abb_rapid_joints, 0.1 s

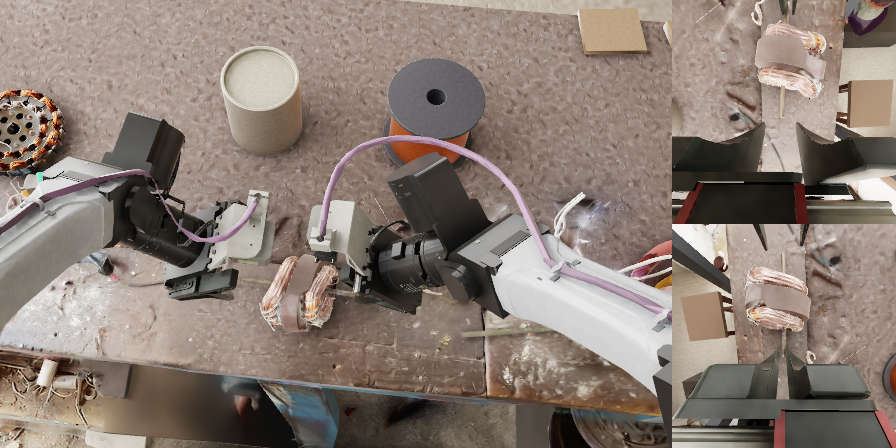R joints 36 101 61 -16 -30 -36, 287 -23 48, 9 69 -72, 99 -15 -2, 10. L joints -16 104 66 -42 40 76, 312 133 44, -4 -66 -75, -100 9 -3, 49. Camera -4 5 845, 43 0 -90, 0 -100 0
T_ROB_R: MoveAbsJ [35.6,101.4,60.8,-16.2,-30.2,-36.1], vmax, fine, tool0;
T_ROB_R: g_MoveTo 9.7;
T_ROB_L: MoveAbsJ [-16.0,103.7,66.4,-41.7,40.0,75.5], vmax, fine, tool0;
T_ROB_L: g_MoveTo 48.6;

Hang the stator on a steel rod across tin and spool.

T_ROB_R: MoveAbsJ [35.6,101.4,60.4,-16.0,-30.4,-36.1], vmax, fine, tool0;
T_ROB_R: g_MoveTo 0.0;
T_ROB_L: MoveAbsJ [-16.5,106.1,67.0,-42.0,44.7,76.0], vmax, fine, tool0;
T_ROB_L: g_MoveTo 48.5;
